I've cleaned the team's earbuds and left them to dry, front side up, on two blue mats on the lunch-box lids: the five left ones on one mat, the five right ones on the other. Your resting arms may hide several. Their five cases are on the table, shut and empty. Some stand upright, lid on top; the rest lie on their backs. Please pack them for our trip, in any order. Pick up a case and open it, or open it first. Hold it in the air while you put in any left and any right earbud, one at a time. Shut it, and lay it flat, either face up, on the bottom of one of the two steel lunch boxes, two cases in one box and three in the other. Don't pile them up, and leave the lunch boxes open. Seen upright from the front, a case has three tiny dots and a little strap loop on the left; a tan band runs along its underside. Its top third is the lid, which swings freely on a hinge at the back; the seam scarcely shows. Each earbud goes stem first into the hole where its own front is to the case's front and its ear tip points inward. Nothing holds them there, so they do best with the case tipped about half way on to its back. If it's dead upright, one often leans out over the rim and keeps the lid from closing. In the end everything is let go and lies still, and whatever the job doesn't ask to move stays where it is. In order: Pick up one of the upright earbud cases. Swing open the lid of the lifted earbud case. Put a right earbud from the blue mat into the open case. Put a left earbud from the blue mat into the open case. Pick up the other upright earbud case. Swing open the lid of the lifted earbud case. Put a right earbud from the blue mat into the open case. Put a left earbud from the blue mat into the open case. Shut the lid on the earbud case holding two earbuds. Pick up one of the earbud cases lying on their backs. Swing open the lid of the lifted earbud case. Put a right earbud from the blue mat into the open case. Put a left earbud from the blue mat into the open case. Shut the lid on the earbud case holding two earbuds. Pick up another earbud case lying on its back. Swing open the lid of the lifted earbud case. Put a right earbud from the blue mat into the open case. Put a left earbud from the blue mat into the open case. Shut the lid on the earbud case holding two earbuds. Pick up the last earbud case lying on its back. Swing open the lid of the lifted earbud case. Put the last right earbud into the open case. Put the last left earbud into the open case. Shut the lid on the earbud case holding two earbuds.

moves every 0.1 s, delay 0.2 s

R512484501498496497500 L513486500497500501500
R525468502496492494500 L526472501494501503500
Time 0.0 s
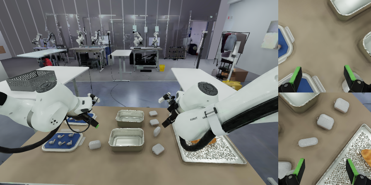C527 R543615389481584550576480562084e592507265 L434620389519587546585509448082e388507267

R543456505491485489493 L546464502489502505500
R550461505488479485493 L553471502487501507500
R558473510485477484494 L563484504486501507460
R560480512485475485500 L566490506486501506460
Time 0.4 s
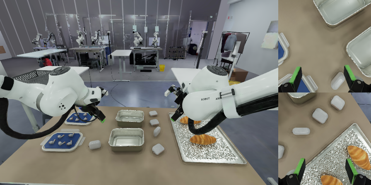C527 R556603390484590540561477576080e598508259 L447609388515592536583507445082e390507268

R562488513484474487500 L565495505486502506460
R563490515484474489500 L565496505486502507469
R557494513485476491500 L567500504487502506478
R549495511487479493500 L567502506488501505487
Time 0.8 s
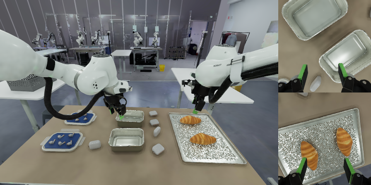C527 R578596394493598519529484594077e600508265 L470606389509598519582504442062e399509283

R526498506493489496500 L565507506492501504500
R509498503497497499500 L565509505495501503500
R498499499 L563517504
L560523505
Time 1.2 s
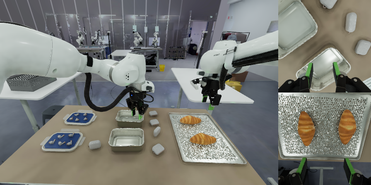C527 R598595399501600500501500600077e597508279 L501609390502600502580499440041e416522307

L551535505
L543543504
L521527504
L507506504
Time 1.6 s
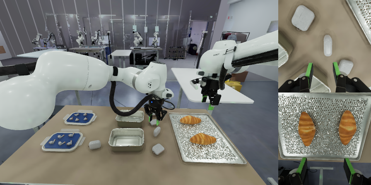C527 R598595399501600499500501600077e597508279 L525622391501600500580499440041e431537317

L497490502
L497495499
L500503499
L501502501
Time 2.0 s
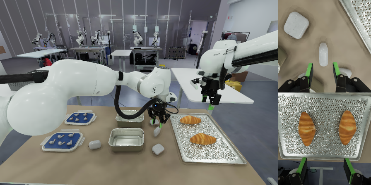C527 R598594398501600500500500600077e597508279 L528625392501600501580499440041e434542319

hold
hold
hold
hold
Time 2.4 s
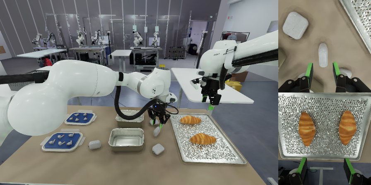C527 R598594398501600500500500600077e597508279 L528626392501600501580499440041e435543319

L501511500
L501522500
L503530501
L503528501
L502515501
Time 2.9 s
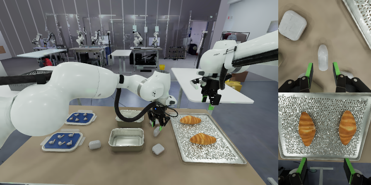C527 R598594398501600500500500600077e597508279 L528632392501600500580499440041e435544320

L501507500
L500501501501500500460
L500501500501500500460
L500499500500500500461
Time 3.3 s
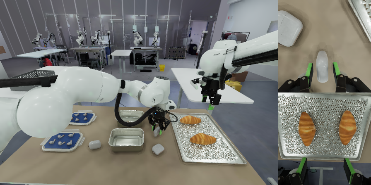C527 R598594398501600500500500600077e597508279 L529638392501600500580499440039e436546321

L500498500500500500470
R479496499499499509500 L497478500500503501475
R458493497498499517500 L494459499500507502475
R441489495497498523500 L482445497498520506475
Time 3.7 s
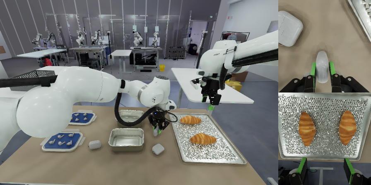C527 R596594398498600499500501600077e597508279 L529637392501600500579499439025e436545320

R436489495497498525500 L472449496497531509490
R432490496497498527500 L462458497495537511490
R434490497497499527500 L457460497493540511490
R434491497497499527500 L452462495491541511490
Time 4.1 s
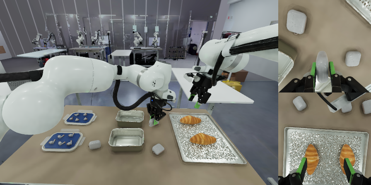C527 R572590396465594495497504600077e596508280 L520616391491600499553503415025e433540318

R434491496498498527500 L450464496489541510490
R433491495498498527500 L448468495487541510490
R433491496498499527500 L448468495486541510490
R433491497498499527500 L448469495484540510490
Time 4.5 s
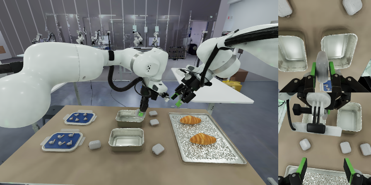C527 R543585393432572490492506600077e594508283 L500601389474596495493493401025e428534316

R433491497498499527500 L446470495483539510490
R433491497498500527500 L446471496480538510490
R433491497499500527500 L446471496479537509490
R434490496499500527500 L447470495478535509490
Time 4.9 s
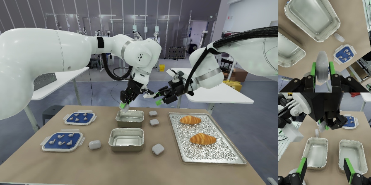C527 R515581391409540487488505599077e590510289 L477587387456589492442465427025e421527312

R433490496498500527500 L446470496478534508490
R434492497498500527500 L455469496484523506490
R434491497499500527500 L464470498490514504490
R434492497499500527500 L481479499496507502490
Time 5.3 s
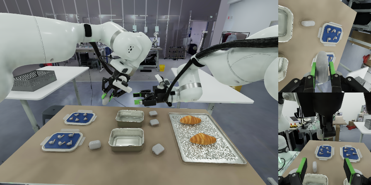C527 R487576388401501487487503599077e580514298 L455575385442580490423441477025e415521308

R434492497498501527500 L492488501
R451495498498501519500 L500497500
R468497500499500512500
R490495502500500505500
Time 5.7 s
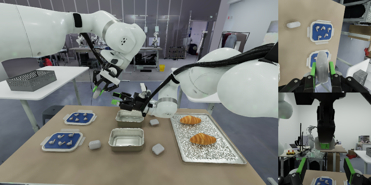C527 R461573386408463488487500599077e568522309 L448567384439579491422438488025e412519305

R498498501
R500503499
hold
hold
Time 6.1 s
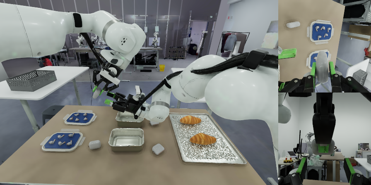C527 R456572386411457489488500599077e563526313 L448567384439578491422438488025e412519305

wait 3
R491495498
R481491496501499499500
R474488496
R474488496
R483492498
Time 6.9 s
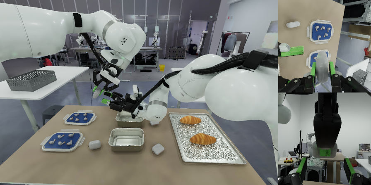C527 R451570385411457487487499599077e563526312 L448567384439578491423438488025e412519305

R489496499
R496498501500500500460
R498500501500500500460
R499501500500500499460
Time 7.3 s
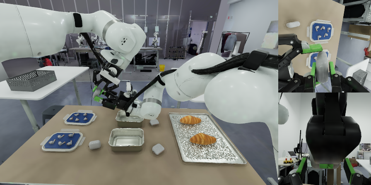C527 R445566384411457487487499599075e561526311 L448567384439578491423438488025e412519305

R500501500500500499460
R500501500500500499460 L502499500499500500514
R500501500499500500460 L503498500499500500511
R499501500500500500460 L507492500500500493511
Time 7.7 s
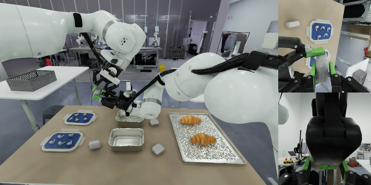C527 R444566384410457487486499599060e561526311 L448566385438578491423438488025e412519305

L509486500502500487505
L504486500504500475500
L500493499504500468500
L496499499505499465500
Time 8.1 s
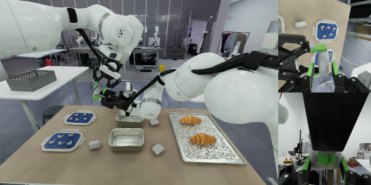C527 R444567384410458487486499599060e561526311 L452562385450586492415449487035e410517301

L497500498504500467500
L503506498503500478500
L503510499502500488500
L508507501501500496500
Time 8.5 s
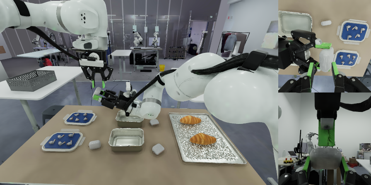C527 R444567384410457487486499599060e561526311 L452560385490599497402490485035e398509284

L508502502
L509498502
L512498502
L512501502
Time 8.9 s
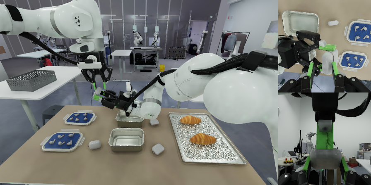C527 R444567384410457487486499599060e561526311 L454561385501600499401501485036e397508279

L511502502
L509505502
L509507503
L499500503500496500500
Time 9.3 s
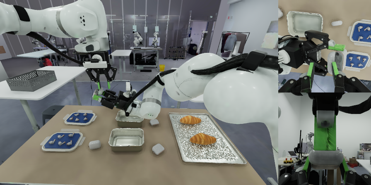C527 R444567384410457487486499599060e561526311 L459561385501600499401501485036e398508282

L490491503500492500500
L468492505500478501500
L455500506500465500500
L451515512500459500500
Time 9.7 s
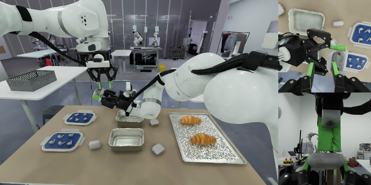C527 R444566384410457487486499599060e561526311 L458560386501600499403500474035e398509283

L456522515500456499500
L463530519500455500500
L464532522501455500500
L468534523501455500500
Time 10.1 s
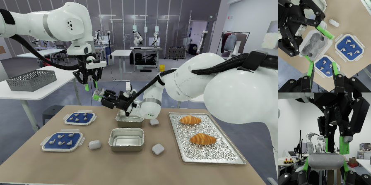C527 R444566384410457487486499599060e561526311 L439566391501600498437499422035e395508280

L470536523500456500500
L472539523500456500500
L474540524500455500500
L476541523501455500500
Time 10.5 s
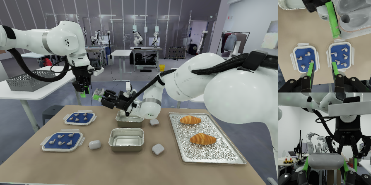C527 R444567384410457487486499599060e561526311 L425580400502600499500499400035e394508284

L477541523501455501500
L479543521501455501500
L481545521500456501500
L482546520500456500500
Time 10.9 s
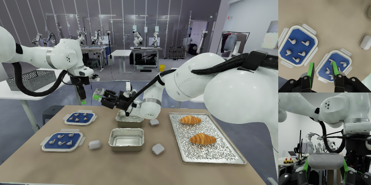C527 R444567384410457487486499599060e561526311 L415598409502600500563499422035e392511293

L484547519501457500500
L487547515501466501500
L490548511501475501500
L495534508501487500500
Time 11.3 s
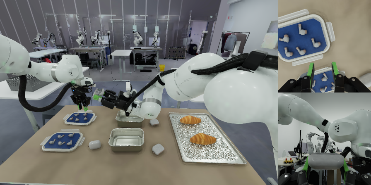C527 R444567384410457487486499599060e561526311 L408617417502600501597499475035e391515304

L495520505501495500500
L497504500
hold
hold
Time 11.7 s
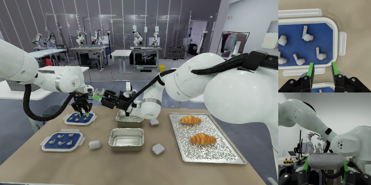C527 R444567384410457487486499599060e561526311 L406630420501600501600499492035e391518310

hold
hold
hold
hold
hold
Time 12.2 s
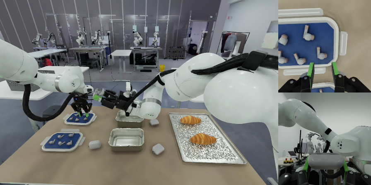C527 R444567384410457487486499599060e561526311 L406630420501600501600499493035e391518310

hold
L500510501500501500500
L499521501
L500525501
L499519502500501500500
L500506501
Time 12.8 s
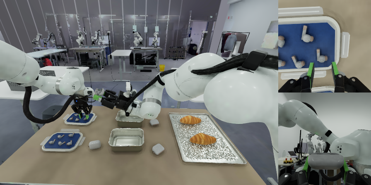C527 R444567384410457487486499599060e561526311 L406635419501600501600499492035e391519312

hold
L500501501500500500464
L500501501500500500464
L500499501500500500467
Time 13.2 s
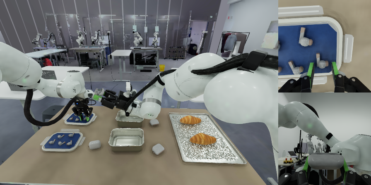C527 R444567384410457487486499599060e561526311 L406638420501600501600499491034e391520313

L500497500500500500475
L501476498500495500476
L502454495499490500477
L506437489499480500490
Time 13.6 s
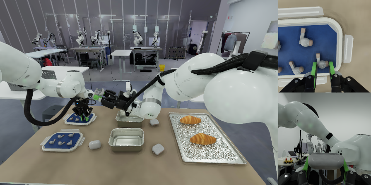C527 R444567384410457487486499599060e561526311 L406637420501600502600500493023e391519312

L509437484499472500490
L514443479499468498490
L516443476499467496490
L518443473498467489490
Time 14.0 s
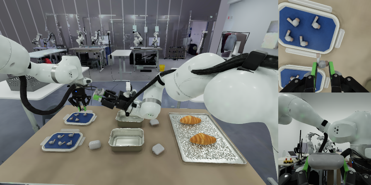C527 R444567384410457487486499599060e561526311 L409613415500600502597499526023e392513301

L520445472498467482490
L523448470496468476490
L525450468494468474490
L531451467491469473490
